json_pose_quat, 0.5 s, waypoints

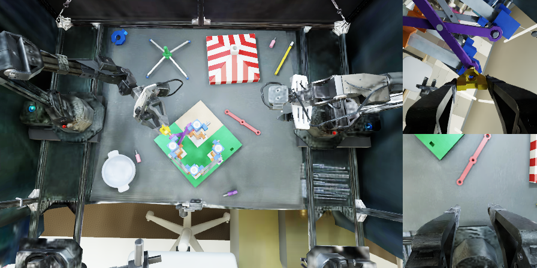R -8 -260 210, 1 33 -94, 100 0 1, 33. L -72 102 223, -73 -68 0, 39 -42 82, 37. Camera -218 -22 935, 18 1 -98, 3 -100 0
{"right": {"position": [-0.008, -0.260, 0.210], "rotation": [0.116, -0.696, -0.698, -0.121], "gripper": 0.033}, "left": {"position": [-0.072, 0.102, 0.223], "rotation": [0.534, 0.702, -0.076, -0.464], "gripper": 0.037}}

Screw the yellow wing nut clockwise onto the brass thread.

{"right": {"gripper": 0.034}, "left": {"position": [-0.073, 0.100, 0.223], "rotation": [0.699, 0.549, -0.448, -0.097], "gripper": 0.000}}
